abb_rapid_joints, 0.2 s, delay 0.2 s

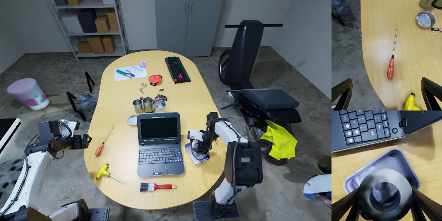R joints -4 96 65 -56 -21 -84, 305 -270 89, 9 36 -93, 98 -17 2, 68. L joints 15 67 58 -43 13 14, 316 354 204, 64 -7 -76, -8 -100 2, 97. Camera -110 -66 873, 67 -3 -75, -5 -100 0
T_ROB_R: MoveAbsJ [-4.0,95.6,65.3,-56.0,-21.3,-83.6], vmax, fine, tool0;
T_ROB_R: g_MoveTo 67.6;
T_ROB_L: MoveAbsJ [15.0,66.7,57.9,-42.5,13.4,14.3], vmax, fine, tool0;
T_ROB_L: g_MoveTo 97.0;

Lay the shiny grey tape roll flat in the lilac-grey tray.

T_ROB_R: MoveAbsJ [-4.0,95.8,65.3,-56.7,-21.3,-83.6], vmax, fine, tool0;
T_ROB_R: g_MoveTo 26.3;
T_ROB_L: g_MoveTo 97.8;
